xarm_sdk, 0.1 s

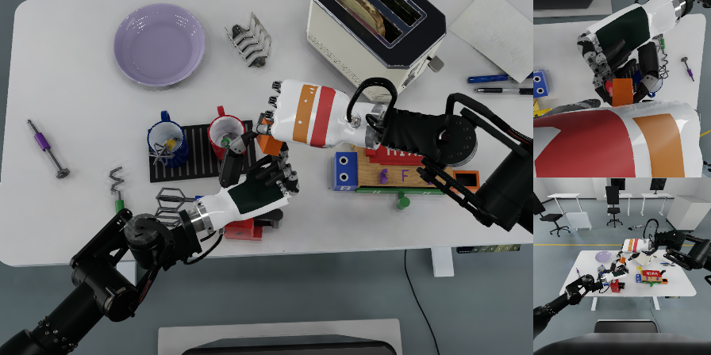R 433 8 325, 0 39 -92, 10 92 39, 48, tips -51 99 198, -57 165 213, -55 106 159, -75 108 152, -96 111 146. L 454 24 282, 96 -20 21, -10 -91 -41, 24, tips 35 114 188, 39 172 197, 42 129 142, 58 138 132, 77 146 123. Camera 166 35 1075, 26 -1 -97, -3 -100 0
right.set_servo_cartesian([432.6, 7.8, 324.9, 157.1, -2.4, 174.8])
right.set_gripper_position(414)
right.move_thumb(-51.4, 99.3, 197.6)
right.move_index(-57.2, 165.0, 213.1)
right.move_middle(-54.6, 106.4, 158.7)
right.move_ring(-75.1, 107.8, 151.8)
right.move_little(-95.5, 111.3, 145.9)
left.set_servo_cartesian([454.0, 24.2, 282.5, -63.2, -62.8, -125.8])
left.set_gripper_position(201)
left.move_thumb(34.6, 113.7, 188.0)
left.move_index(38.8, 171.6, 196.5)
left.move_middle(42.3, 128.9, 142.0)
left.move_ring(57.5, 137.9, 132.0)
left.move_little(77.0, 145.7, 123.0)

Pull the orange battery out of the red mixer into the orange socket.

right.set_servo_cartesian([433.3, 11.7, 314.7, 157.6, -2.4, 174.7])
right.set_gripper_position(403)
right.move_thumb(-51.3, 100.0, 197.4)
right.move_index(-57.2, 164.3, 213.2)
left.set_servo_cartesian([454.1, 24.2, 282.5, -63.1, -62.8, -125.8])
left.set_gripper_position(83)
left.move_thumb(34.6, 113.5, 188.0)
left.move_index(38.8, 171.4, 196.5)
